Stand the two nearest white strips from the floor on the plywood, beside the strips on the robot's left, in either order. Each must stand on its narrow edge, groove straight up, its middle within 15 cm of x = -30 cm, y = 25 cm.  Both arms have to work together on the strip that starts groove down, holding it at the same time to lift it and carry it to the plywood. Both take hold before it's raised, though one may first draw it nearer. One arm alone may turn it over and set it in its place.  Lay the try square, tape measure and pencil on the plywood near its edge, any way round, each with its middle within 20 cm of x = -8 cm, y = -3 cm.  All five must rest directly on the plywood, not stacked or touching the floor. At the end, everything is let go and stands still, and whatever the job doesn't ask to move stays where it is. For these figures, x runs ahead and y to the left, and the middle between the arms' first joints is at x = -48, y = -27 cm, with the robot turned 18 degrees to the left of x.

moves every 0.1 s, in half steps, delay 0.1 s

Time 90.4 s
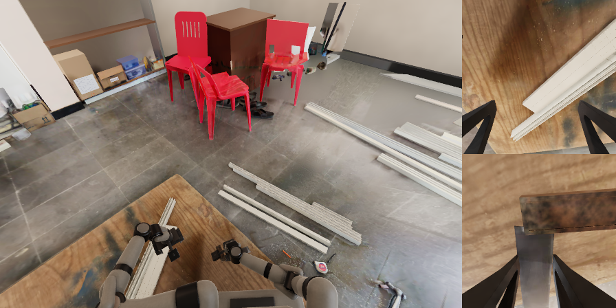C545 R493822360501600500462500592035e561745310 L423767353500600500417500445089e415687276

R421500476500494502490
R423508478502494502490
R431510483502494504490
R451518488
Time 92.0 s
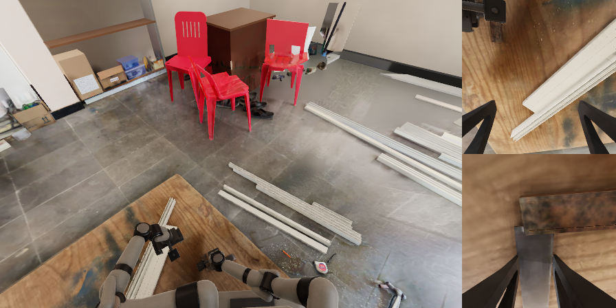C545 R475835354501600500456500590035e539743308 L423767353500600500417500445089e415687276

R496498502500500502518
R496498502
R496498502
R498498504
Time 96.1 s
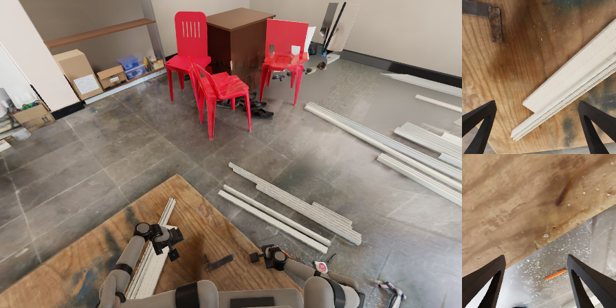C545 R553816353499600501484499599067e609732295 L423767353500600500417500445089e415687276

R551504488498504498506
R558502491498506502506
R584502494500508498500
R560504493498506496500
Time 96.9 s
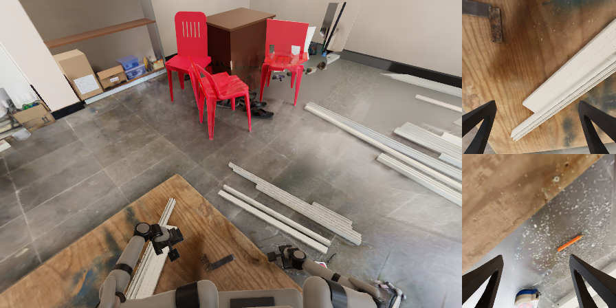C545 R576816353500600502492498600072e619723289 L423767353500600500417500445089e415687276

R551506490496504500506
R560504493498506502506
R588502494500510496500
R560504491498506496500
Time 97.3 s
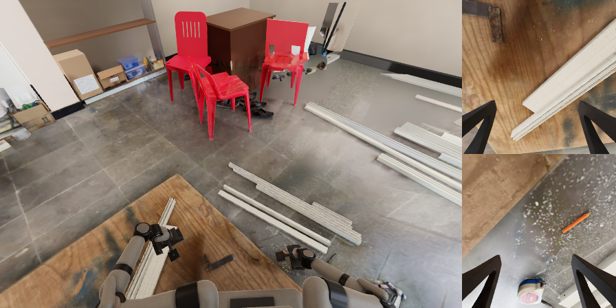C545 R587816352499600502496498600077e623718286 L423767353500600500417500445089e415687276

R553504488496506498500
R560504493498506500500
R584502494500508498500
R560502493498506498500
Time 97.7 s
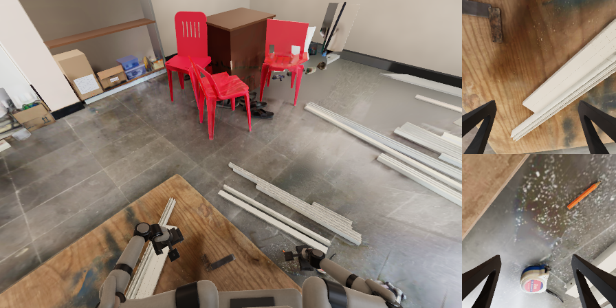C545 R598817352499600502500498600077e625714285 L423767353500600500417500445089e415687276

R553504490496506498505
R558504493498506500505
R582506494500510498500
R558502493498506498500
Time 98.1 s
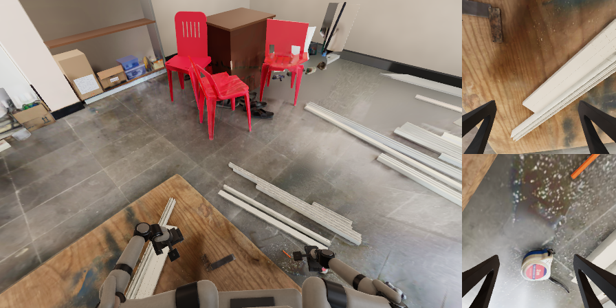C545 R610817351500600501504499600081e627711284 L423767353500600500417500445089e415687276

R546512492498504498500
R542518494
R552522492498506500500
R538516494
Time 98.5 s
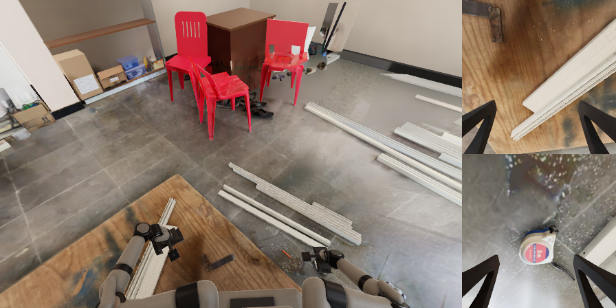C545 R620820350501600500506500600081e627710283 L423767353500600500417500445089e415687276

R518510499
R512512499
R512516499
R514516497500502500500
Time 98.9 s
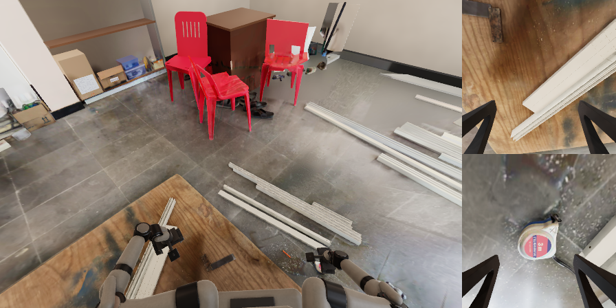C545 R623822350500600500507500600081e627711283 L423767353500600500417500445089e415687276

R512512499
R510510500
R510510500
R510512496
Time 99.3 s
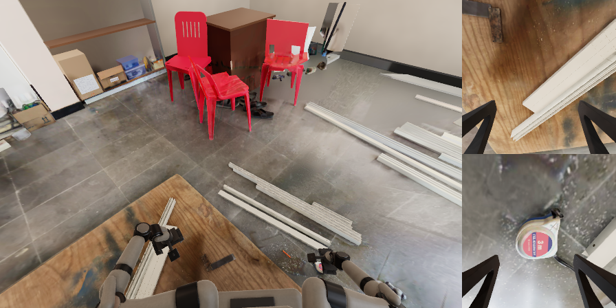C545 R626824350500600501508499600081e626714283 L423767353500600500417500445089e415687276

R508510496
R506506498
hold
hold
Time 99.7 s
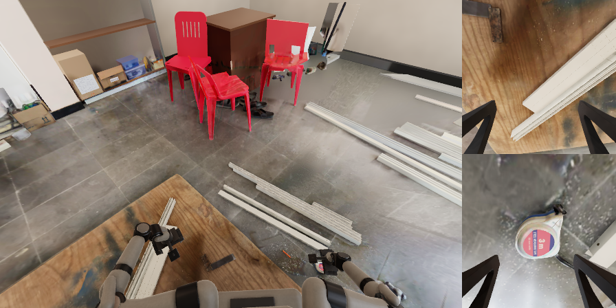C545 R627826350500600500508500600081e626715283 L423767353500600500417500445089e415687276

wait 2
R500518500
R500536502
R496530498
R492530494498502502500
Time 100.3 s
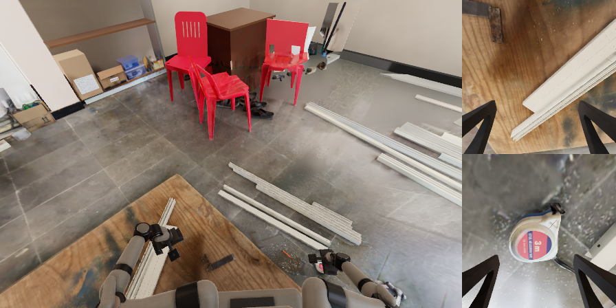C545 R627830350500600501508499600081e624719284 L423767353500600500417500445089e415687276

R496526500
R498526500
R494522498
R498514498
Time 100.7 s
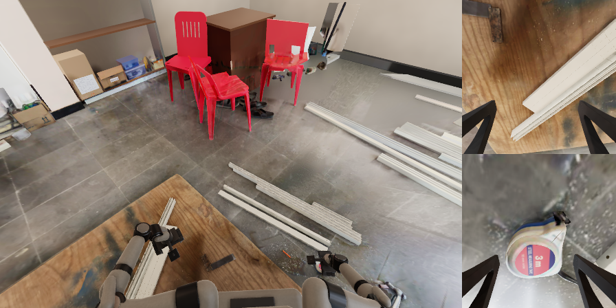C545 R627835350501600501508499600081e622723284 L423767353500600500417500445089e415687276

R498512498
R500512500
R498514498
R498514498
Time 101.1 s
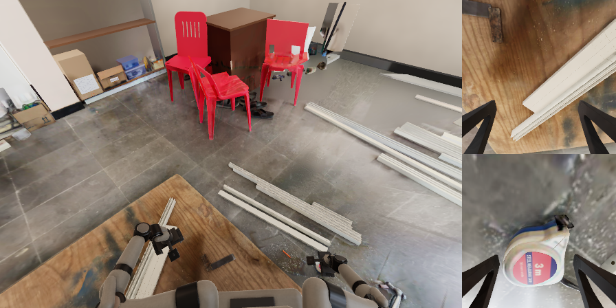C545 R627837351501600501508499600081e621726284 L423767353500600500417500445089e415687276

R498514500
R498510498498500500460
R496504498498500500460
R498500500498500500460
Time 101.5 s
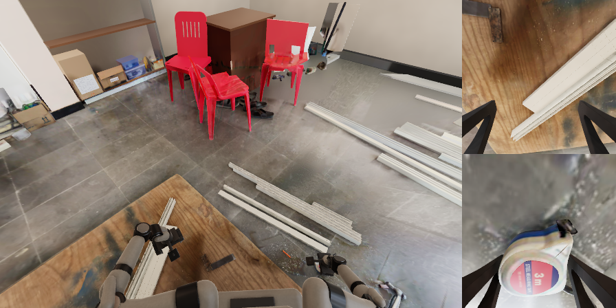C545 R627839351501600501508499600059e620727285 L423767353500600500417500445089e415687276

R500500500498500500460
R498500498498500500460
R498500496498500500460
hold
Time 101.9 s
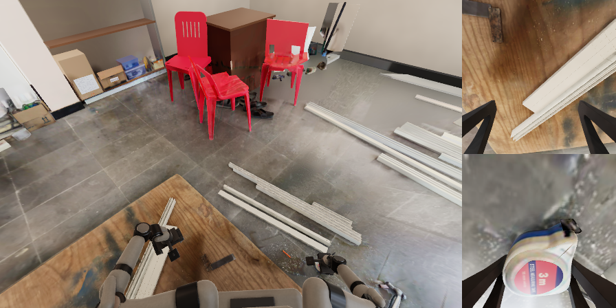C545 R627839351501600501508499600059e620727285 L423767353500600500417500445089e415687276

hold
hold
hold
R500476500
R500452500
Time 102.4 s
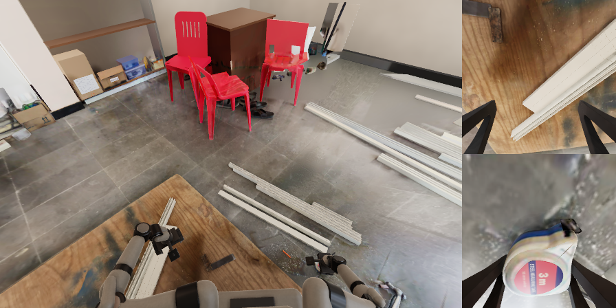C545 R626838350500600500508500600059e621725284 L423767353500600500417500445089e415687276

R504426500
R512412501
R482416501
R454426502502496498490
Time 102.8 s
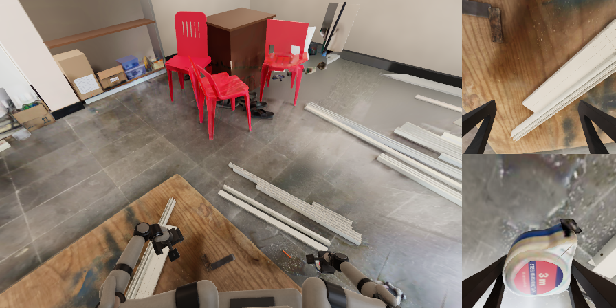C545 R623824349500600499508501600059e626715283 L423767353500600500417500445089e415687276

R432460499502494500490
R432486499
R434496499502498498490
R456496504
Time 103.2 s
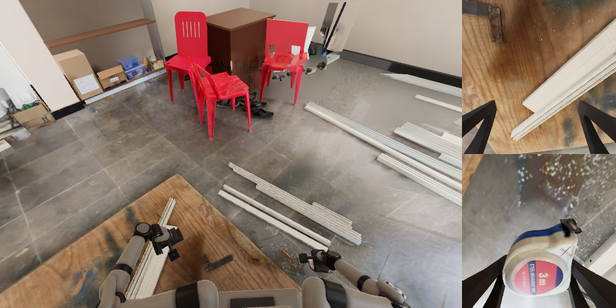C545 R610819347500600498506502600059e627710283 L423767353500600500417500445089e415687276

R452494508504496500490
R448496504504496498490
R424498500502494502490
R444498503
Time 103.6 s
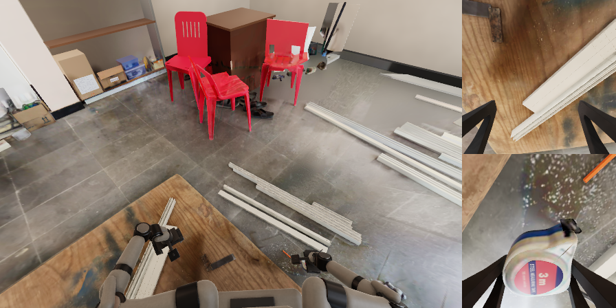C545 R598819346500600499502501600059e626712284 L423767353500600500417500445089e415687276

R452496506
R446494505502498498490
R422496500502494500490
R442496503
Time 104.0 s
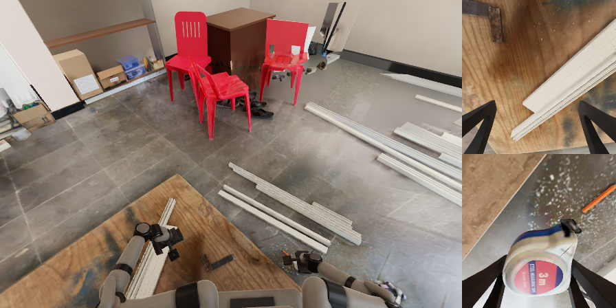C545 R589819346500600499501501600059e624716285 L423767353500600500417500445089e415687276

R450496506504496502490
R446494505
R422496500502496500490
R440496501
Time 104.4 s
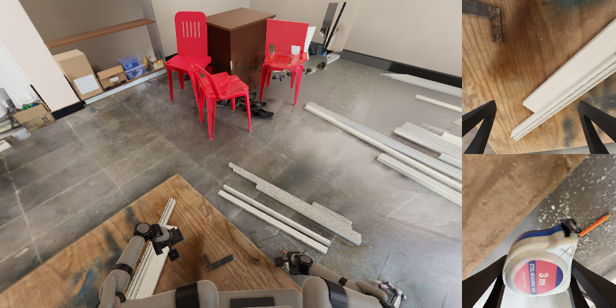C545 R576819344500600499498501600059e621722286 L423767353500600500417500445089e415687276

R448494508502496502490
R448494508
R422496502502496500490
R444498501
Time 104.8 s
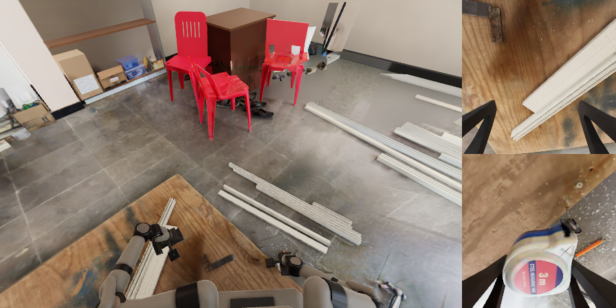C545 R564819343500600499495501600059e617727289 L423767353500600500417500445089e415687276

R452496508504498502490
R449496510504498498490
R424496500502494500490
R442496501
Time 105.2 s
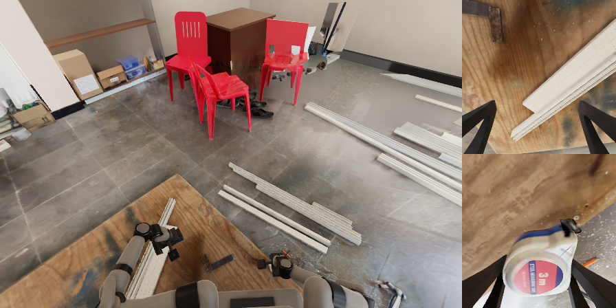C545 R552820342500600499492501600059e611732292 L423767353500600500417500445089e415687276

R451494510e473524511
R450498508502498498490
R420498498
R440496497
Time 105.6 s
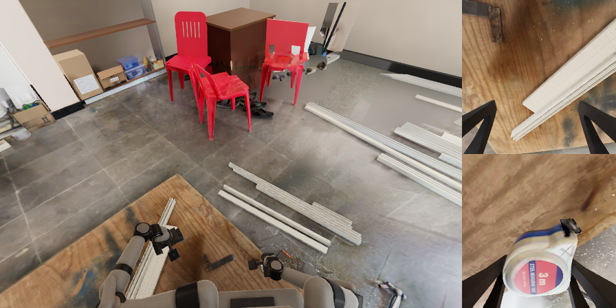C545 R541820341500600498490502599059e605737295 L423767353500600500417500445089e415687276

R452494508504498500490
R448496508504496498490
R420496498502494500490
R442494503
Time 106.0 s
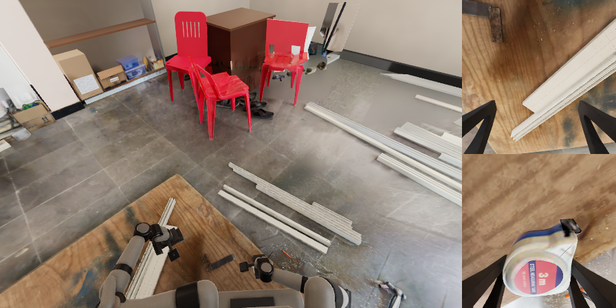C545 R530820340500600499488501599059e597740299 L423767353500600500417500445089e415687276

R447494510
R444496505504498500490
R420496498502494502490
R442492499
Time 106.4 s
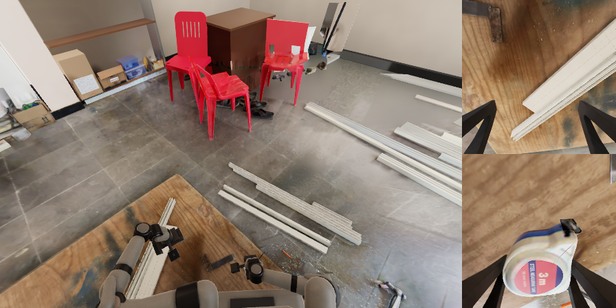C545 R518820339499600499485501599059e589743302 L423767353500600500417500445089e415687276

R452494508
R444496505504498498490
R420496496502494500490
R440490499502494504490
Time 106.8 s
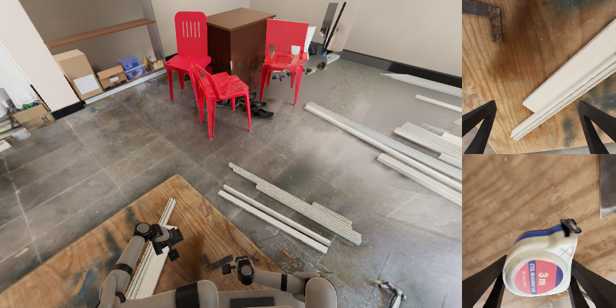C545 R507820338500600499483501599059e579745305 L423767353500600500417500445089e415687276

R448498508
R446514503502498498490
R430512501502496500490
R440518495502496504490
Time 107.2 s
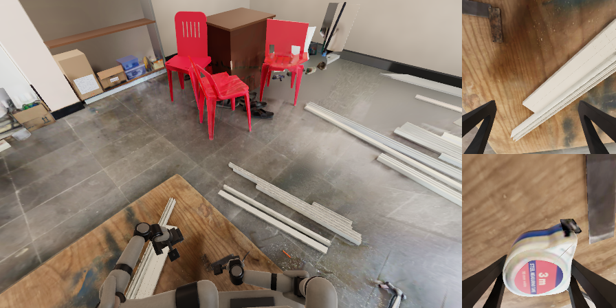C545 R498821339501600499482501598059e570747306 L423767353500600500417500445089e415687276

R464530498
R482536499
R486526505
R482514507504498502490
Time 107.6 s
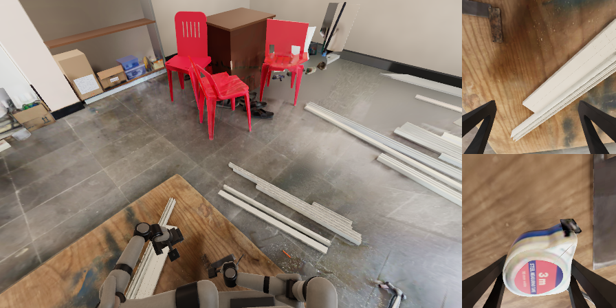C545 R494828337501600498481502598059e563749304 L423767353500600500417500445089e415687276

R486510509
R494512508
R498514508
R496512508
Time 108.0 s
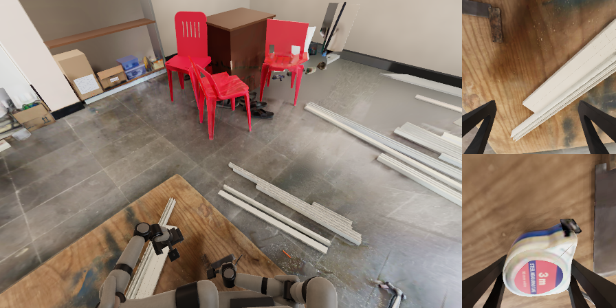C545 R492831338501600499480501598059e561750303 L423767353500600500417500445089e415687276

R494512508
R494510508
R496506506502500502519
R496500508504500502519
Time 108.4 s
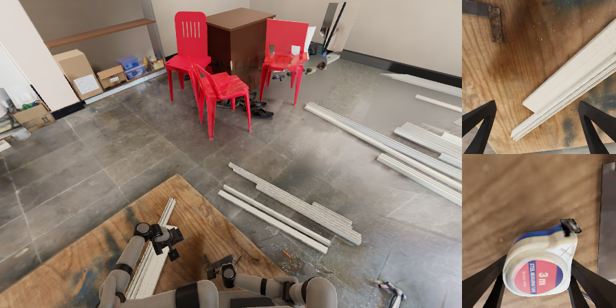C545 R492833337500600499480501598060e560751302 L423767353500600500417500445089e415687276

R498498510504502502517
R498500508
R500500506
R500500504
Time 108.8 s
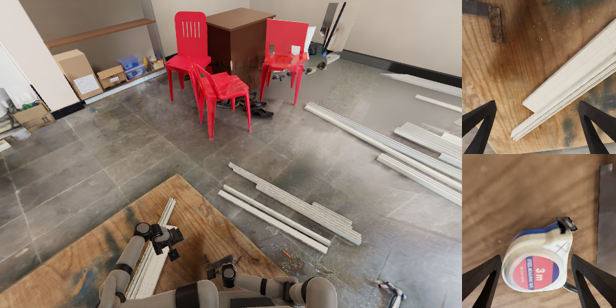C545 R492833338500600499480501598076e560751302 L423767353500600500417500445089e415687276

R500500504
hold
hold
hold
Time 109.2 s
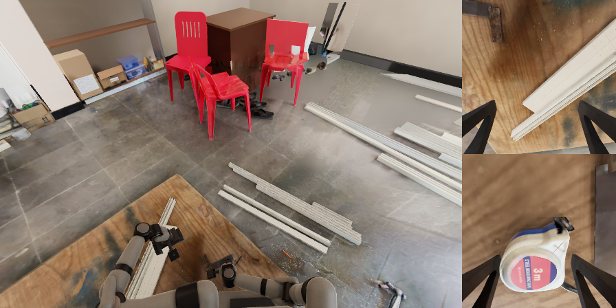C545 R491833339499600500480500598076e561750302 L423767353500600500417500445089e415687276

hold
R500476500
R502452500
R518426505500504498500
R537418516500510496500
R561444525500516496494
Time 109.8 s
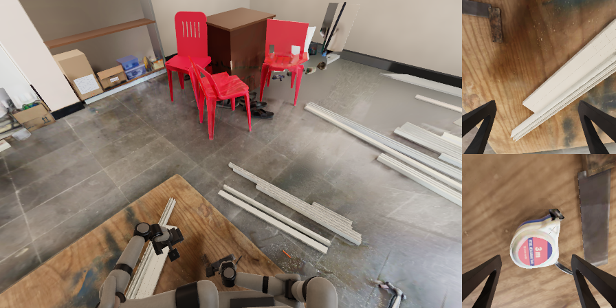C545 R493819339498600501485499599076e565748305 L423767353500600500417500445089e415687276

R571474525500520498494
R579492520496522496500
R579500516496522496495
R573500519498524500495
